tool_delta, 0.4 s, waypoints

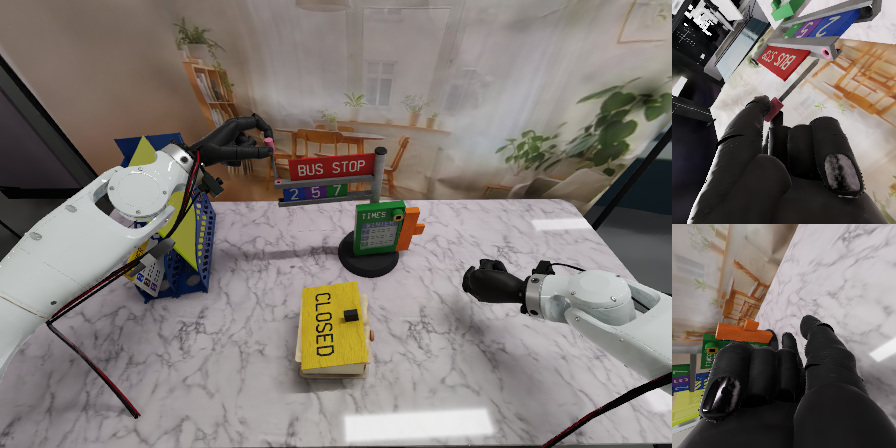R 342 585 392, 25 76 59, 95 -10 -28, 26, tips 17 -120 197, 19 -157 196, -3 -121 122, 12 -123 89, 27 -118 103. L -128 312 507, 100 6 8, -8 2 100, 13, tips -6 128 212, -15 148 196, -22 118 121, -8 119 114, 8 117 107. Camera 704, 0 73 68, 100 0 0

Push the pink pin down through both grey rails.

R500500500500500500503t500500500i500500500 L508505504500501499487t499499500m500500500
